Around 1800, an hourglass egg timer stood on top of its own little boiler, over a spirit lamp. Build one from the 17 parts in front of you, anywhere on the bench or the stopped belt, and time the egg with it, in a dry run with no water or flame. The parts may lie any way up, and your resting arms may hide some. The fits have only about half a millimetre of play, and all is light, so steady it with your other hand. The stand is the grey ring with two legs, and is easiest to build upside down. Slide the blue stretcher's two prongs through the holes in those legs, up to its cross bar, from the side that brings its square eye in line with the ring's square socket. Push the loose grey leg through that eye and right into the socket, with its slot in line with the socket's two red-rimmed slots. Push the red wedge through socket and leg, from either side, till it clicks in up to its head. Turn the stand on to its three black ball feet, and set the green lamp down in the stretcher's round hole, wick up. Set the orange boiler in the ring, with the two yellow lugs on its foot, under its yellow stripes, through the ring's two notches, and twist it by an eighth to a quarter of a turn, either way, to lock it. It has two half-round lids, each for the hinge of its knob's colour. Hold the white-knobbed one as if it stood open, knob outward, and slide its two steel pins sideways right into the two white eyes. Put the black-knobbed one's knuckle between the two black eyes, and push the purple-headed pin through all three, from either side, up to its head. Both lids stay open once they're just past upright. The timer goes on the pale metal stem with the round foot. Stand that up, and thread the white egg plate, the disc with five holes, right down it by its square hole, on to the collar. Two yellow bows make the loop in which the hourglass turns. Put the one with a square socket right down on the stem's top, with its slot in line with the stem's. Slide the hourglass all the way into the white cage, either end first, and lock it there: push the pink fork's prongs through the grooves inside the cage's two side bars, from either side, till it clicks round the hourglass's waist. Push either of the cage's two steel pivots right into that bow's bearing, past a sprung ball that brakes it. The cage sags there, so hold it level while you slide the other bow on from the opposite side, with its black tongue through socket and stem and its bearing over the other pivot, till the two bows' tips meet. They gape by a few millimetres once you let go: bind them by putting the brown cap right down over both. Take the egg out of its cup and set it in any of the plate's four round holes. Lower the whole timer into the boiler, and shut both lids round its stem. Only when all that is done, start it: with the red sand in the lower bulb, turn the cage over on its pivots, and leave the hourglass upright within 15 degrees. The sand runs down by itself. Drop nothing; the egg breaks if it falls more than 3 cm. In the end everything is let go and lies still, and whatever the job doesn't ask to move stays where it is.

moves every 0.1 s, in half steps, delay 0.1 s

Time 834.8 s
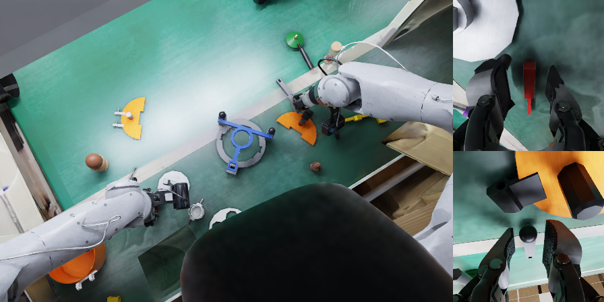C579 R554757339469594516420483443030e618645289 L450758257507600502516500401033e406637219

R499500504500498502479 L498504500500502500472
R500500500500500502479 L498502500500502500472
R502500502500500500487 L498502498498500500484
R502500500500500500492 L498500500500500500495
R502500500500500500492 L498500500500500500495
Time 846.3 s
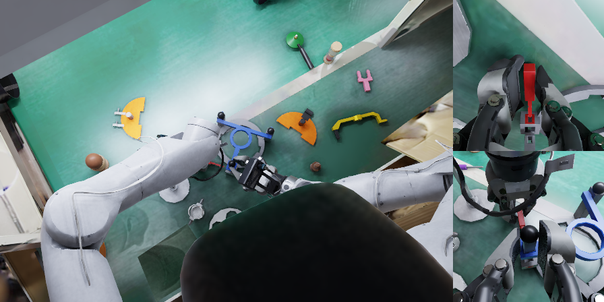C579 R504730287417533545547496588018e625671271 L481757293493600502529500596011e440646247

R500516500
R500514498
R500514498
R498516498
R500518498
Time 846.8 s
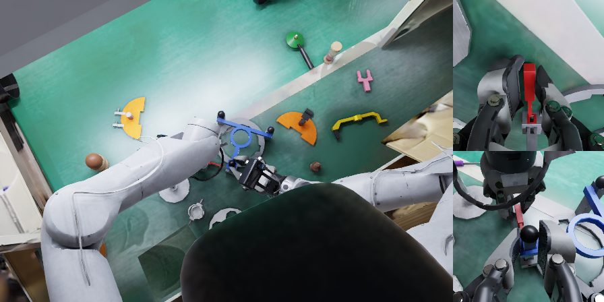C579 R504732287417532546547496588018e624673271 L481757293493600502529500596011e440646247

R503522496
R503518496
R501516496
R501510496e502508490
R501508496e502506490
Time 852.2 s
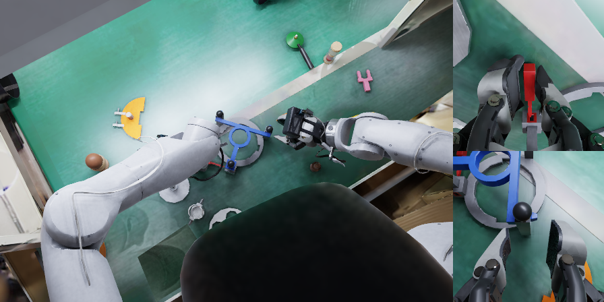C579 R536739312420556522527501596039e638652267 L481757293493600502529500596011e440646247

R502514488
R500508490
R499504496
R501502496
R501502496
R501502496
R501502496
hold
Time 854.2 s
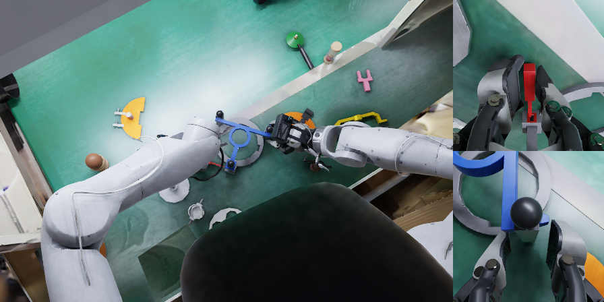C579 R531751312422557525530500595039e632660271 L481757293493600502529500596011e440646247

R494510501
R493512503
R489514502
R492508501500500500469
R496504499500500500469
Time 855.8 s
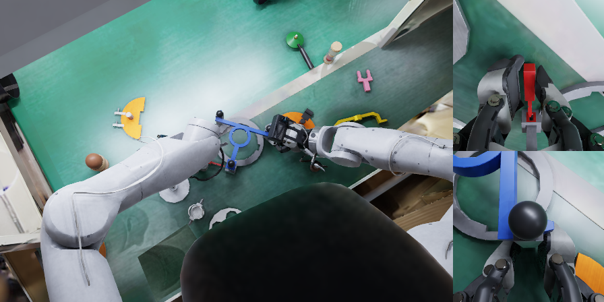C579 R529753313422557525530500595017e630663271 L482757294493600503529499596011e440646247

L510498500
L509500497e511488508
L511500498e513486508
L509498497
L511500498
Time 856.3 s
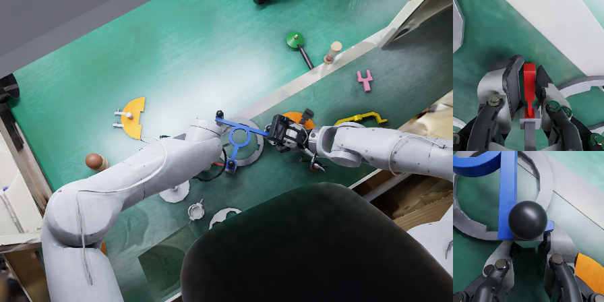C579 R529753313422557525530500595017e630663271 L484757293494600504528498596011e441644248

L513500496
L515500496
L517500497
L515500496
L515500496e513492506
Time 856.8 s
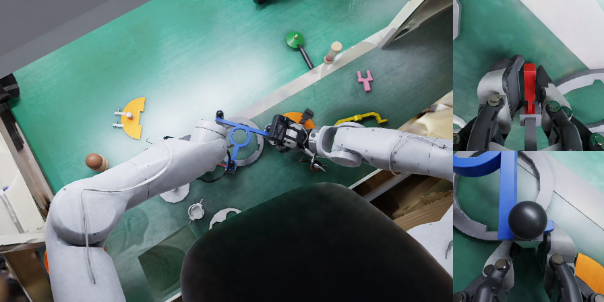C579 R529753313422557525530500595017e630663271 L486756293493600504529498596011e443644249

L517500497e515492506
L515500496
L515500496
L513500496
L515500496
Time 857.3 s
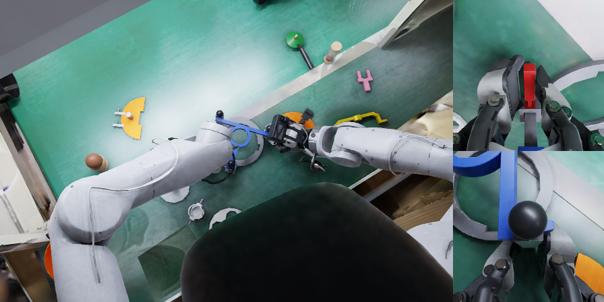C579 R529753313422557525530500595017e630663271 L489757292493600504529498596011e445644250

L517500495
L519500495
L519500495
L519500495
L519500495
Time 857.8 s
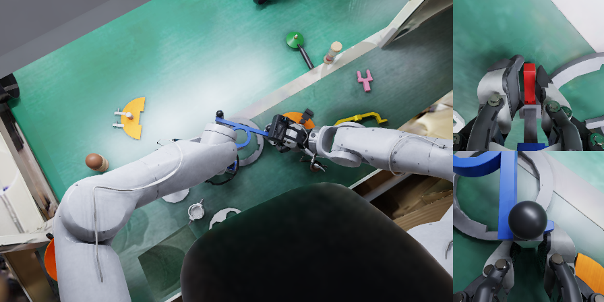C579 R529753313422557525530500595017e630663271 L491757291493600504529498596011e446644250

L515500496
L511498498
L509498497
L509500497
L509500497
L508500499
L508500499
L508500499
L508498499500500498519
L506498499500500498519
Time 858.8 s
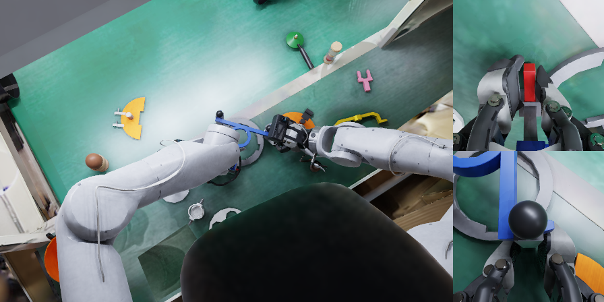C579 R529753313422557525530500595017e630663271 L493757291493600504528498596012e447644250

L504500499500500500515
L494502499
L494502499
L496502501
hold
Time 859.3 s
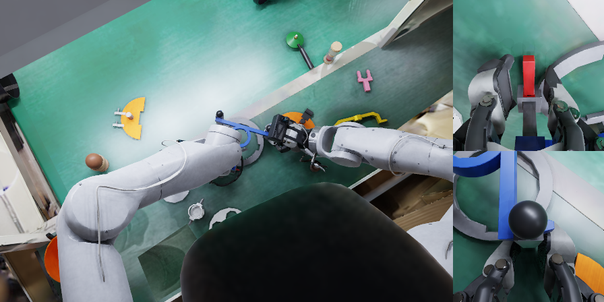C579 R529753313422557525530500595017e630663271 L494756290494600504529498596029e447644251

hold
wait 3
L479480505
L458462512
L444448520
L446444520
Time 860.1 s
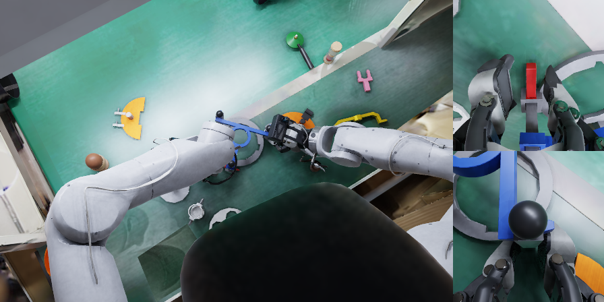C579 R529753313422557525530500595017e631663271 L488752291493600504529499596029e443641250

L459454516
R492474501 L447442512505500493500
R484446501 L432426507506502485500
R474424508504500503490 L412416506512502478500
R469418517507500505490 L415416499515502472500
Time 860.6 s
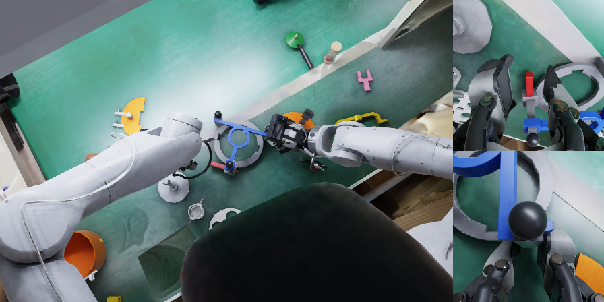C579 R528749312423559524530500595017e631661271 L474738294501600507530493595029e428629243

R465436519515500508490 L430426493512502476500e418450418
R458452522520498511490 L448434496511504480500e444454432
R455462517520496511490 L454438497511506480500
R468470511515498510490 L466460499508502487500
R467470515517498511490 L478454499508502487500
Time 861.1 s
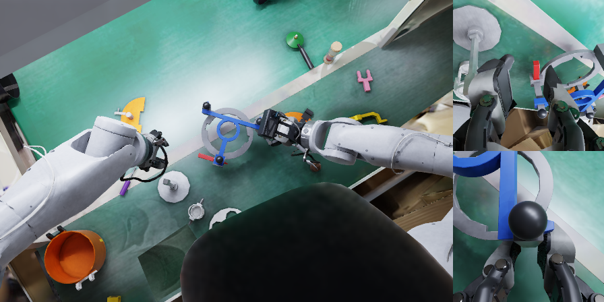C579 R520737316419551530529489595017e631660272 L459721293521596516531477592029e410619224

R460466520520498511490 L486438496511508481500e475470452
R454462519522496514490 L475428502513508480500e477468444
R452442523528492517490 L497414508517514480509
R451424529531488519490 L522400514522518479509
R459428526527486519490 L537406524525518482510
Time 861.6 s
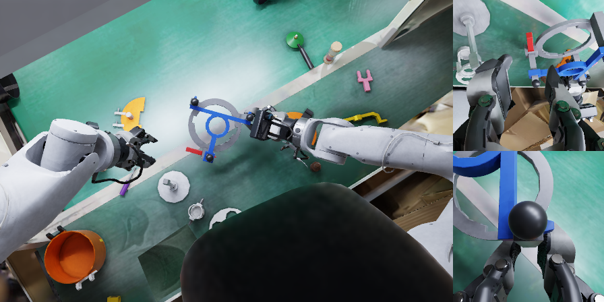C579 R511729320413536535527474593017e628663274 L458705293539589523534462586034e404614213

R471448520524488516490 L532426529524514488505
R480462513522490512490 L530440525520514491500
R478466511524488512490 L520438529522516489500
R478466511528486515490 L510434536527516486500
R484476510520492511490e488518500 L500452528520510491500
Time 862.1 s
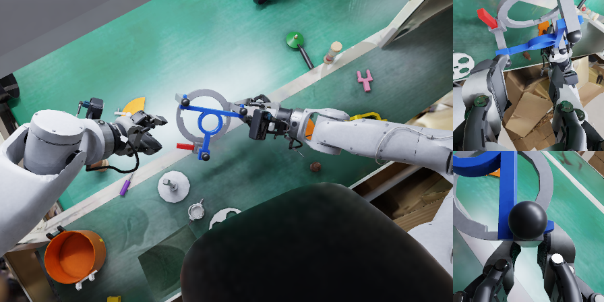C579 R504719323406518530520456588017e625665276 L465687300554577533540442570041e403612209

R485482506520492511490e484522499 L487454516512512486500
R481478503528488517490 L480442513514516476500
R481480503531488519490 L468448499507514469500
R484480501531488519490 L469462477497514467500e488528484
R493478493531490519490 L492484474491512470500e491532494
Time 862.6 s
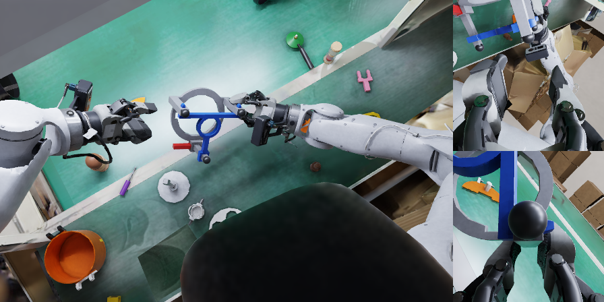C579 R501715324403499523518438577017e620670277 L462674301573561531536427559041e402613207

R502474488531492521490 L516500476490508472500
R510478485521496520490 L532512489493506483500
R514480488512498514490 L528516502497502495500
R514482490506500511490 L525512508
R513482494507500509490 L521510505
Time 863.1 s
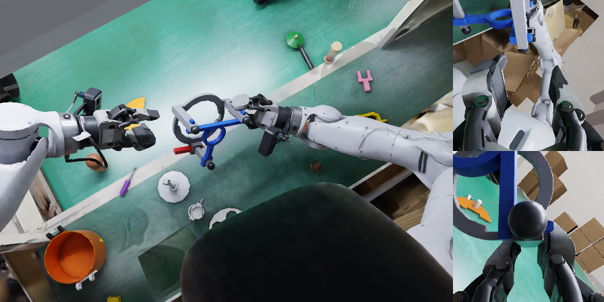C579 R503710320403481516524428565017e617674276 L466675298582551524528426561041e401619208

R511484496505500507490 L520508503
R511486498503500507490 L518506503
R509486497503500507490 L516504502
R507486497503500507490 L514504502
R509486497505500507490 L514504502
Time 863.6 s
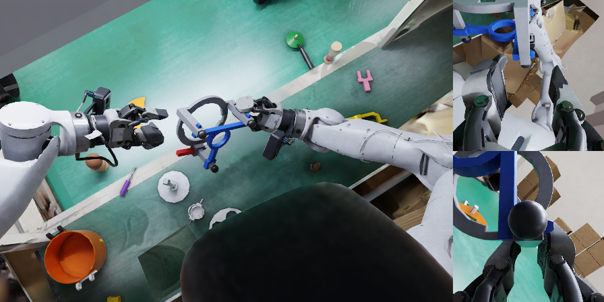C579 R505709318404476515528427563017e617674275 L470678299582551524528426561041e402619211

R508486499505500505490 L514504500
R506488501 L510500500
R502490502 L506498499
R500490502 L504498501
R500490502
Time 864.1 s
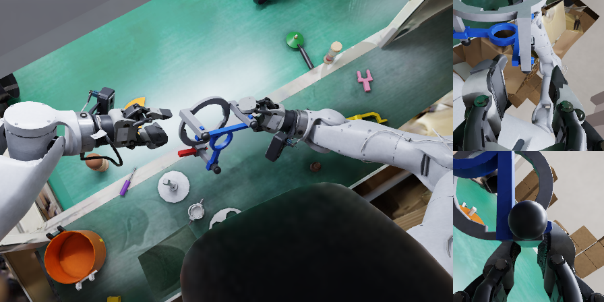C579 R506708317404474514529426561017e618674275 L471679300582551524528426561041e402620211

R500490502
R500492500
R500496502
hold
hold
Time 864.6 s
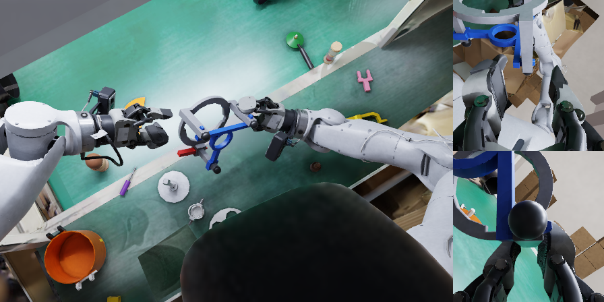C579 R506707318405473514530426561017e618674275 L471678300582551524528426561041e402620212

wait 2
L520514503
L536526506502498500500
L538526502
L530520503
L523516506
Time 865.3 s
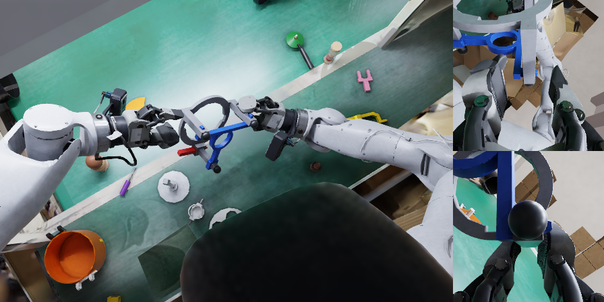C579 R506707318405473514530426561017e618674275 L477682301582551525527425561041e403621214

L519514505
L515510504
L513508506
L508506503
L506506503
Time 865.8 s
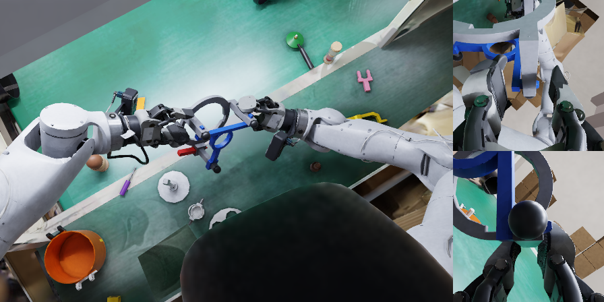C579 R506707318405473514530426561017e618674275 L482685302582551525528426561041e405623217

L507508505
L509508506
L507506505
L504504503502500502467
L500502502502500502467
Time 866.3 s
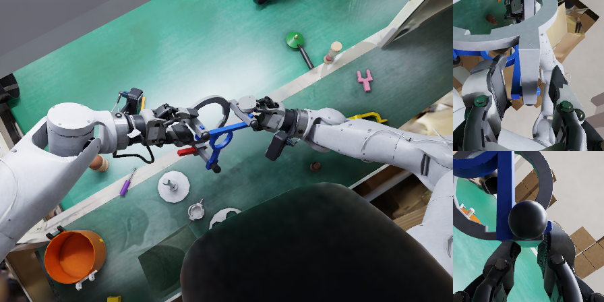C579 R506707318405473514530426561017e618674275 L484687303582551525528426561035e405624218

L498500500500500500479e497510495
L498500500500500500492e497510495
L498500500500500500492
L498500500500500500492
hold
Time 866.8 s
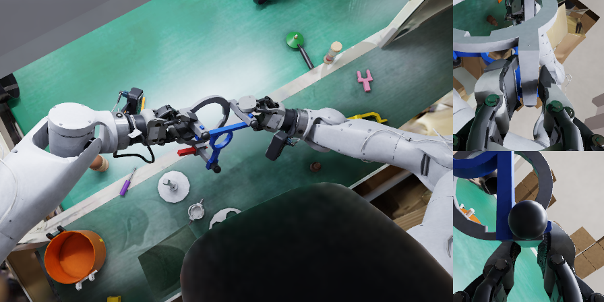C579 R506707318405473514530426561017e618674275 L484687303582551525528425560017e405625218

hold
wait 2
R500500500500500500528
R500500500500500500528
R500500500500500500521
R500500498500500500505
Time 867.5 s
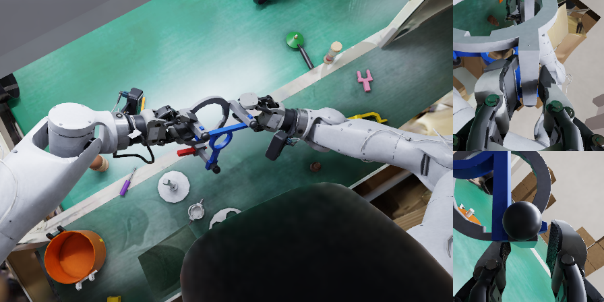C579 R506707318405473514530426561041e618674275 L484687303582552525528426560017e405625218

R500500498
R502502500
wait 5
R527508496
R554516492
R567518513490502496500
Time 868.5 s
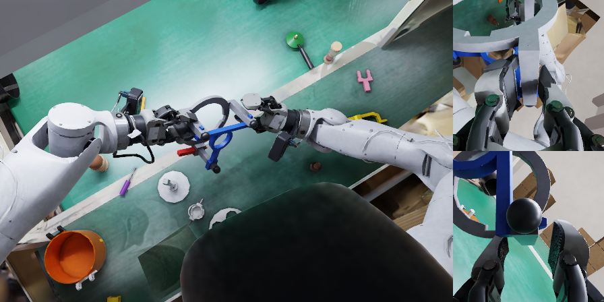C579 R509707317405472514530426561044e619673275 L484687303582551525528425560017e405625218

R563514534483504495500
R544500556477504494500
R524492567471504493500
R511486556480504497500
R511488556479504495500 L497506504515502506490
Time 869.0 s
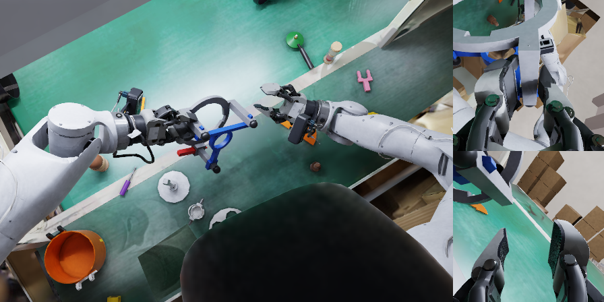C579 R520709327404480521529439573044e624669274 L484687303582551525528425560017e405625218

R514496565469504493500 L495512507528502515490
R511490546483504495500 L498510500517502511490
R510496540483506495500 L502508498519504511490
R509504546469506493500 L499512506528506517490
R512506551467510491500 L497516504532506517490
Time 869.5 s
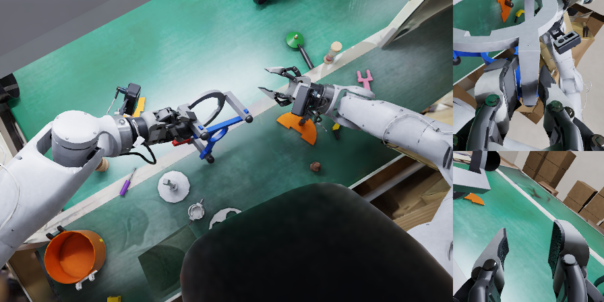C579 R523709340404491528529456585044e625666275 L483689305577554534537418544017e404625216

R513510547469512489500 L497516504532508517490e494512489
R509518534469512489500 L496520501529510519490
R507522530470514487500 L497520504532510517490
R506528523470514485500 L495520503532512517490
R507528521472516485500 L494524501530514517490
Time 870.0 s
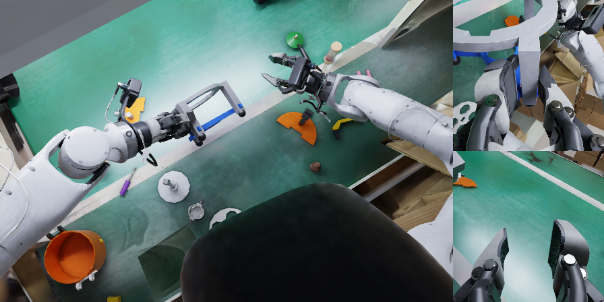C579 R526715350409512540537479591044e627663275 L481693307571554545553417515017e403626214

R509530520474518484500 L491526503530514515490
R511532518476518484500 L489528502530512515490e497522493
R519530521478520482500e505502495 L487530504532510515490e495526491
R525530522479522480500e505502495 L487526504532510513490
R533528521481526481496 L487530504532510513490
